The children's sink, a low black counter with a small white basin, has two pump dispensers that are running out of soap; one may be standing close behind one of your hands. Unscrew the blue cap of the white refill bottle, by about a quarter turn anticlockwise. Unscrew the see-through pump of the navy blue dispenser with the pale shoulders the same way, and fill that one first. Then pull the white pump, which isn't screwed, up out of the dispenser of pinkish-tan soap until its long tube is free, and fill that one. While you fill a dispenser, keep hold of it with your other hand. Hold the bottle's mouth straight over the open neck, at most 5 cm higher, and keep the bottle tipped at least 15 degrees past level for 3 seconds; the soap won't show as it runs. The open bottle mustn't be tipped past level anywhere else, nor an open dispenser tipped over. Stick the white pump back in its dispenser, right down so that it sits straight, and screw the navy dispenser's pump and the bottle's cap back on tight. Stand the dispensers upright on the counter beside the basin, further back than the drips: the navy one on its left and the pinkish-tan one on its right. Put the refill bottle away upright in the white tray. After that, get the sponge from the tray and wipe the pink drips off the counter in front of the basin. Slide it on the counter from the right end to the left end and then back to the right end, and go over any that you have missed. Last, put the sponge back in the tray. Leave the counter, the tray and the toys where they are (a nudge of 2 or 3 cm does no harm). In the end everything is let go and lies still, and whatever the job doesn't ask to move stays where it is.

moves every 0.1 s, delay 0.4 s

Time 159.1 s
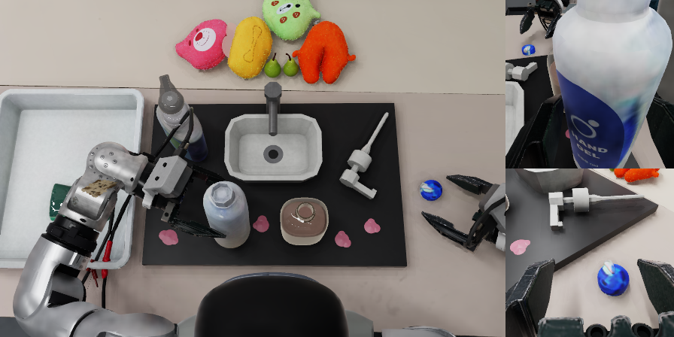C570 R563704311428541556562499579065e580667245 L486685296590522462462497408055e429673269

R503507496497501498500
R503506496497500499500
R503505496497500499500
R503506496497500499500
R503506496497501499500
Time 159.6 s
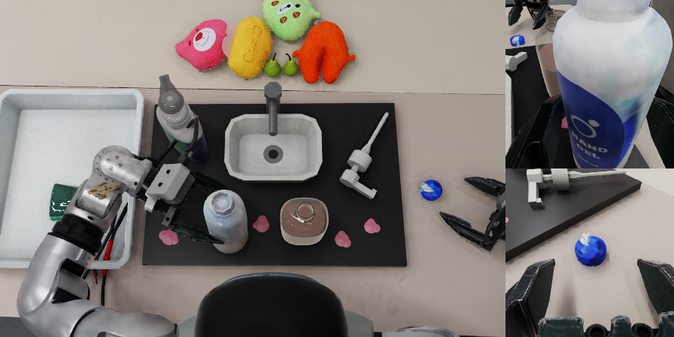C570 R568706311429543557563501578065e579670248 L485688296589523461460498408055e430673270

R503506496497501499500
R503506496497501499500
R503505496497500499500
R503505496497500499500
R502505497
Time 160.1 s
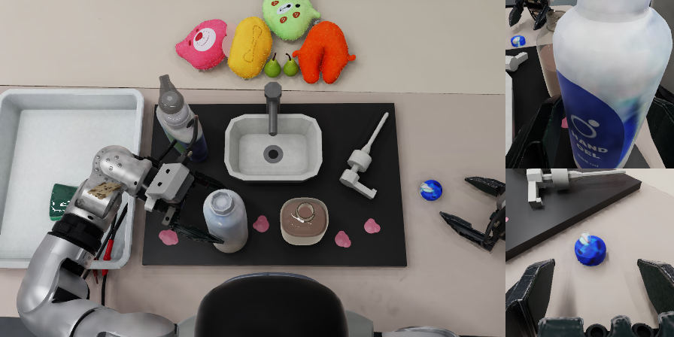C570 R568706311429543556563501578065e579670248 L485688296589523461460498408055e430673270

R502504498
R502504498
R502504498
R502504498
R502504498
R502504497
R502504497
R501504498
R501504497
R501504497
R492510504 L500499500
R483517511 L501499499
R478520513
R480520510497500498500 Le496492502
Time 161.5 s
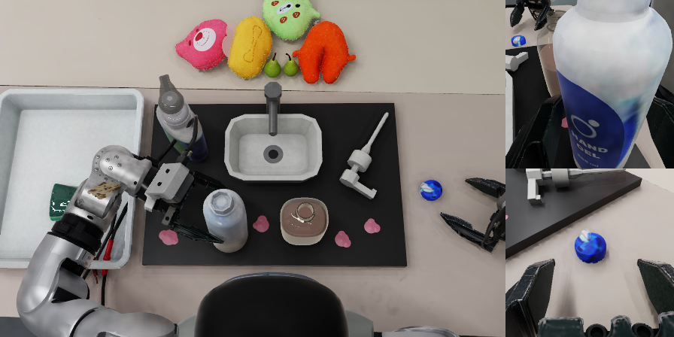C570 R568707310429543556563501578065e579671248 L485688296589523461460498408055e430673270

R489514505497500498500 Le496492502
R496509501 L501499498
R500506498498500499460 L502500499
R501505498498500499460
R501504498499500499466
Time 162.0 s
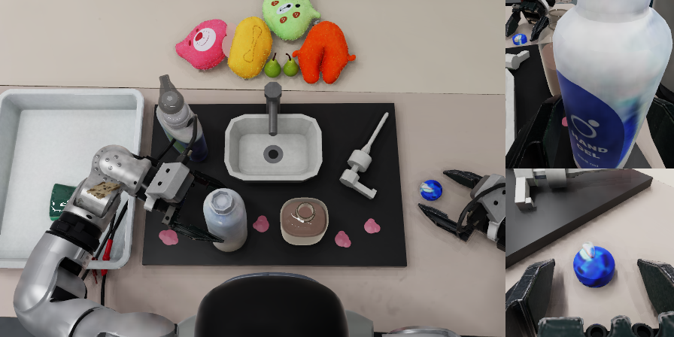C570 R560712316430544556563501578065e578674251 L485688296589524462461498408055e429672270

R501504498498500499484
R501504499499500499485
R501504498499500500485
R501504498
R501504498
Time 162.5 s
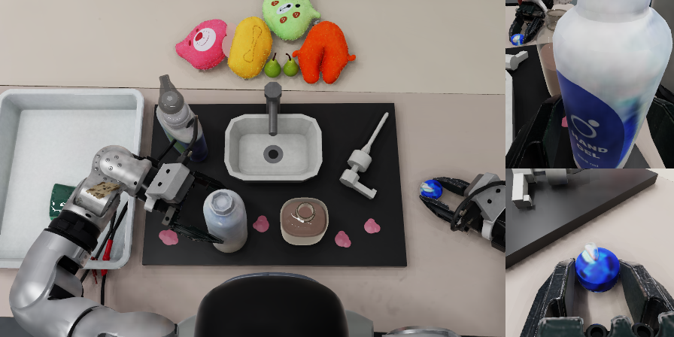C570 R560713316430544556563501578033e577675251 L485688296589524461461498408055e429671271

R498489500498497499490
R496474501498493499490
R479460504498484500490 Le497492502
R465455507499478501490 Le496490503
R453456504499476501490
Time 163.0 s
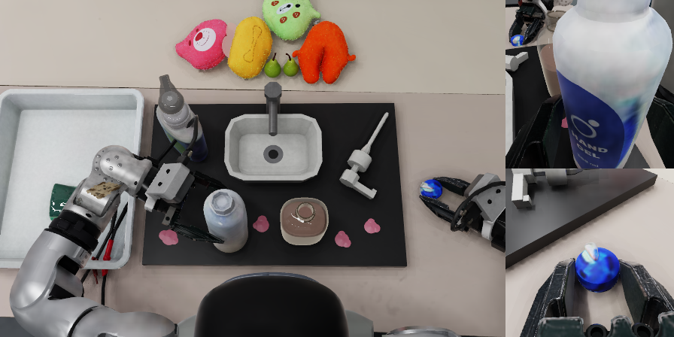C570 R560712316429544555562501578033e578673252 L485688296589523461461498408055e429671271

R450461499497476500490
R446465493496476499490
R445466491497477499490
R445470485496477499490
R445471484497477499490 Le497493502
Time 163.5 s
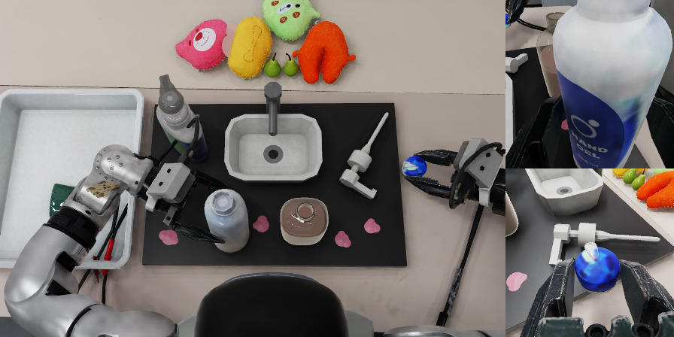C570 R545692319416544532535499594033e580666259 L486688296589523461460498408055e428669272

R444474481496477499490 Le497492502
R445476480496477498490
R445478477496476498490
R446478476497475498490
R447480474497473498490
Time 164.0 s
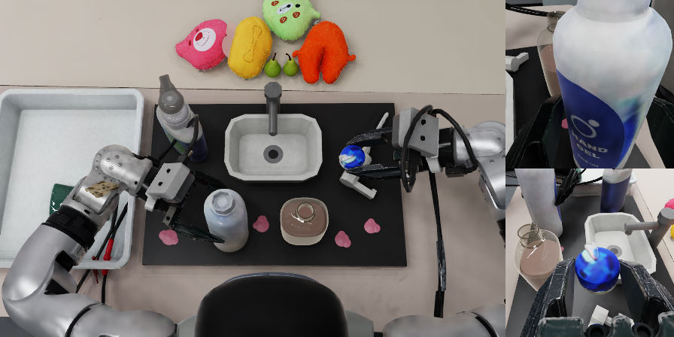C570 R519675314410544499498498600033e576662272 L485688296589524461461499408055e428668272

R447480474498472497490
R454486477498471497490
R461490479499470497490 Le498493502
R477499489500477498490 Le498492503
R489504496501485498490
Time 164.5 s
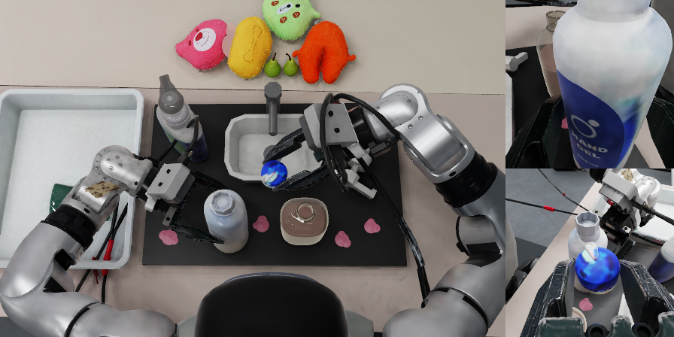C570 R493662302419543460455500589033e562660289 L485688296589523461460498408055e428666273

R497505502501494498490e492491503 L500501498
R498502501501497499490e498491502
hold
hold
R499498501
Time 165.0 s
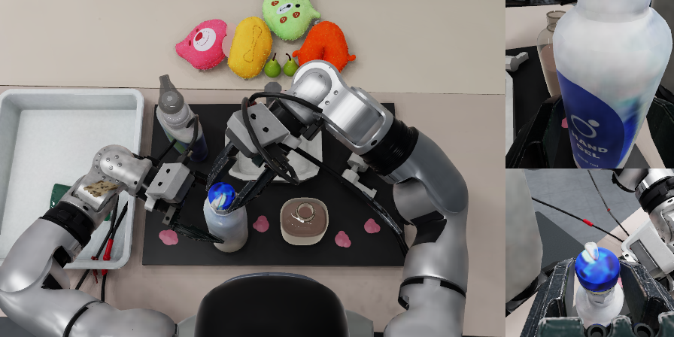C570 R483661296438544436429502570033e546656297 L485688296589523461460498408055e427665273

R499497502
R499498501
R499498501
hold
hold
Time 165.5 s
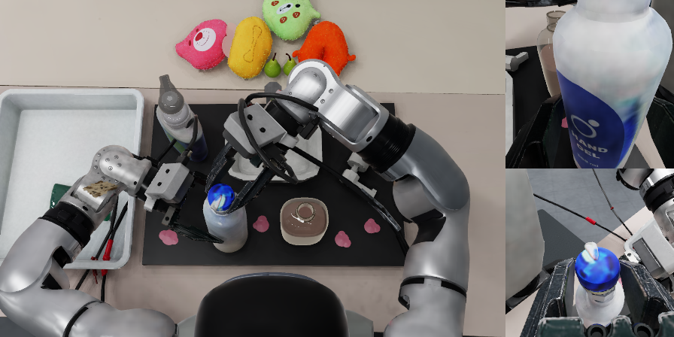C570 R483661296438544435428502570033e546655298 L485688296589523461461498408055e427665273

hold
hold
hold
hold
hold
hold
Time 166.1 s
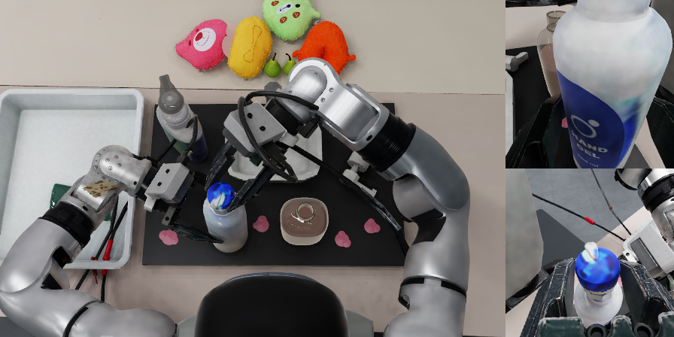C570 R483661296438544435428502570033e546655298 L485688296589523461461498408055e427665273

R500505499
R501510499
R501514499
R501516500
R500516501e505501499
R500516501e505499499
R501515499
R501514498
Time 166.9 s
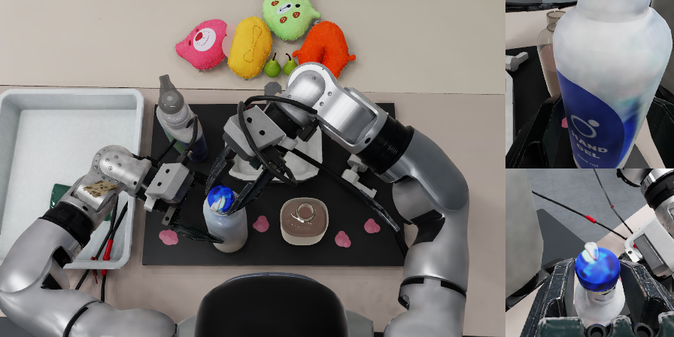C570 R483664296438544435428502569033e546656297 L485688296589523461461498408055e427665273

R502509499 Le499495502
R502508500 Le499494503
R502508500499506497490 L501499501500492499490
R501508500499512497490 L502499502500485499490
R501508499498518497490 L503499501500479499490
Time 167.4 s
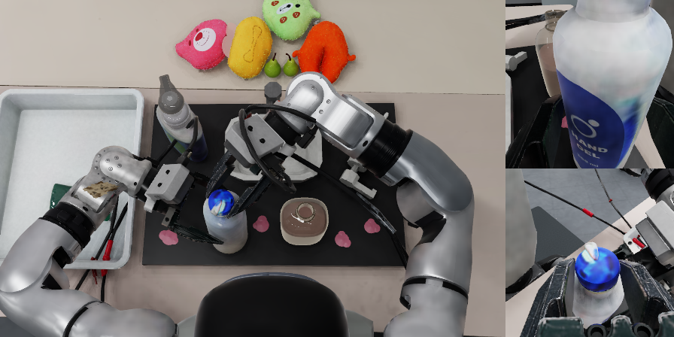C570 R482668296437544436428499569033e548657297 L485688296589523461460498408055e427664272

R501506499498521498490 L503499501500476500490
R501505498498523498490 L503499501500472500490
R500504499498525498490 L503499501500470500490
R500504499498526498490 L503499502500469499490
R500504499498526499490 L503499502501470500490
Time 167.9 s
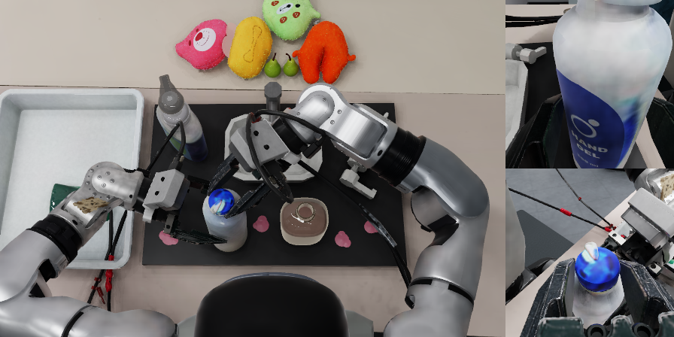C570 R482670297426545449443500582033e554657295 L485688296596524484484498401055e423659267

R501504499499525499490 L502499502501471500490
R501504499499524499490 L502499501501471500490
R501503499499521499490 L502499501501475499490
R501504499498518499490 L502500500500478499490
R501502499498511499490 L502500499500487500490
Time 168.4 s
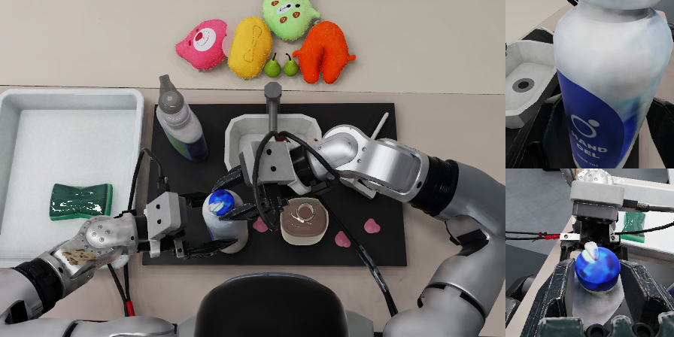C570 R481670297412544481479500598033e562658290 L486688297592525529530498405055e420652258

R502500500498506499490 L501501500500493500490
R502501501498502499490 L500501499
R502501500
R502502501 L499502499
R502502501 L499502500
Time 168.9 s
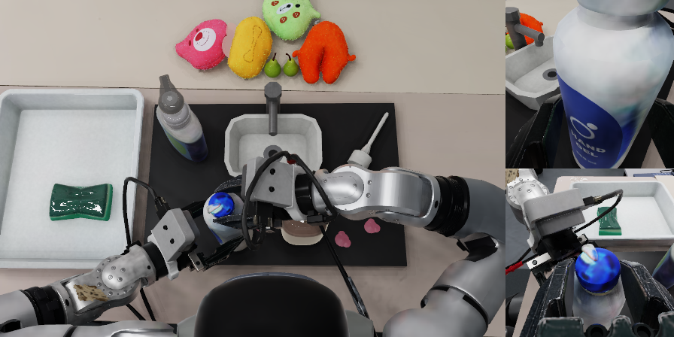C570 R481669297411545501501500600033e564659288 L487688298581525552554499416055e419651255

R501502501 L499502500
R501502501 L499502499
R502502501 L499502499
R501502500 L499502499
R501502500 L499502499
R502502501 L499502499
R501502501 L499502500
R501502501
R502502501
